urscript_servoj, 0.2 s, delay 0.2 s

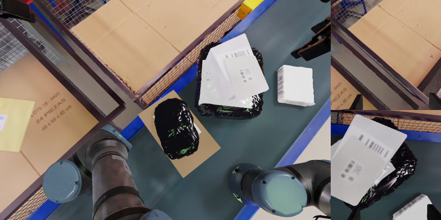R joints -77 -64 -111 -81 93 -39, 385 -339 751, 22 10 -97, 77 -63 11, 88. L joints -44 -53 -110 -85 70 42, 376 373 827, 48 2 -87, 1 -100 -2, 88. Camera 75 -1 1147, 27 4 -96, 5 -100 -2
servoj([-1.3518, -1.1205, -1.9437, -1.4056, 1.6244, -0.6766]) # right
rq_move(0) # right
servoj([-0.7663, -0.9301, -1.9240, -1.4815, 1.2248, 0.7354]) # left
rq_move(0) # left

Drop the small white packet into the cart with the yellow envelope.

servoj([-1.4261, -1.2389, -1.9561, -1.4337, 1.7428, -1.2683]) # right
